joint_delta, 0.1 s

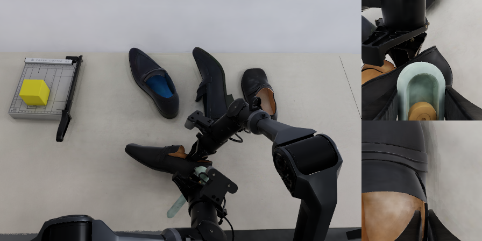R joints 19 119 -68 51 62 -65, 288 -66 49, -28 61 -74, 65 -44 -61, 5. L joints -83 115 -73 60 58 -77, 204 -82 115, 74 -8 -67, -49 -74 -45, 42. Camera -11 3 859, 47 -5 -88, -4 -100 4

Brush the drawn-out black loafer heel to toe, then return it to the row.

R500500500500500500495 L511515502514496497458
